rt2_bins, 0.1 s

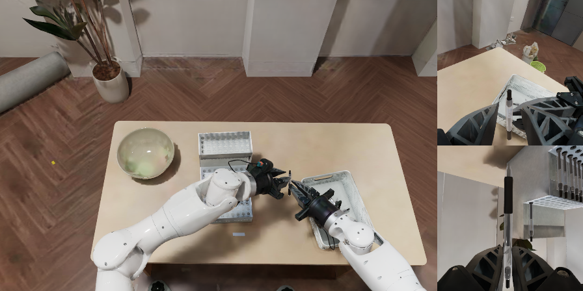R 548 -209 239, 75 60 -29, -62 78 0, 8. L 551 -173 283, 44 -76 -49, -76 -60 25, 23. Camera 68 8 1300, 50 2 -87, 6 -100 0

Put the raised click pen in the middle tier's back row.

0 128 128 128 128 128 128 255 131 123 125 127 128 128 182
